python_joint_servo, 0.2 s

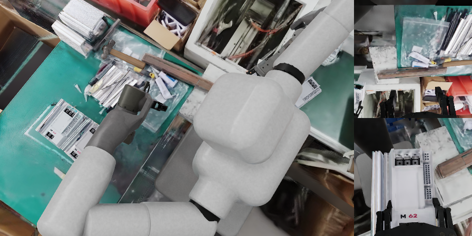R joints 21 120 -104 -128 15 -28 7, 52 -287 228, 19 60 -77, 96 -30 1, 67. L joints -124 29 121 -117 77 -48 9, 304 -2 358, 4 -30 -95, 99 12 0, 71. Camera 71 205 1414, 13 -19 -97, -84 -55 0
right.servo_j([0.366, 2.102, -1.820, -2.226, 0.257, -0.494, 0.116])
right.gripper.move(0.067)
left.servo_j([-2.158, 0.500, 2.119, -2.046, 1.351, -0.836, 0.149])
left.gripper.move(0.071)

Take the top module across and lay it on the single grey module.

right.servo_j([0.338, 2.119, -1.921, -2.205, 0.149, -0.544, 0.018])
right.gripper.move(0.026)
left.gripper.move(0.072)
